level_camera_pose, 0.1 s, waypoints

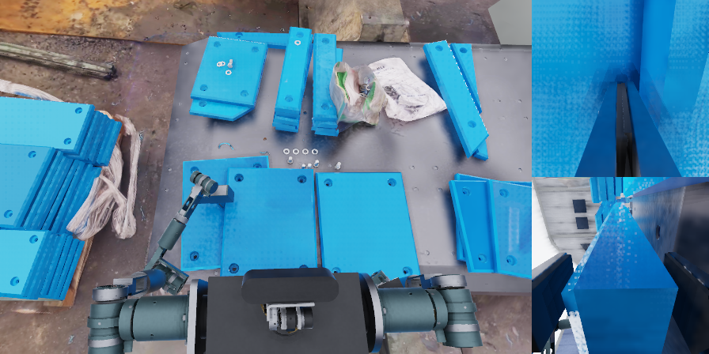R 190 1328 90, -7 4 100, -1 100 -4, 52. L -181 1338 390, 20 98 -5, 98 -20 -2, 0. Camera 1396, 0 93 36, 100 -1 0
R548832273493504600499600496052 L455835348520598495598480498000

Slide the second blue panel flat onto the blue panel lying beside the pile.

R547832277494504600499600496051 L455834352519598495598481500000
